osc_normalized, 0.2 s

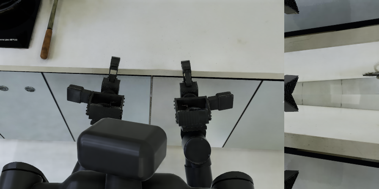R 517 -161 355, 90 2 -44, -43 -13 -89, 82. L 519 82 354, 90 -2 -44, 44 -13 89, 82. Camera -124 -40 1323, 49 2 -87, 5 -100 0

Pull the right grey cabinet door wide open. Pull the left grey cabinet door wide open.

[0.025, 0.010, 0.003, 0.050, -0.002, -0.040, -1.00, 0.026, -0.025, 0.003, -0.049, -0.008, 0.043, -1.00]
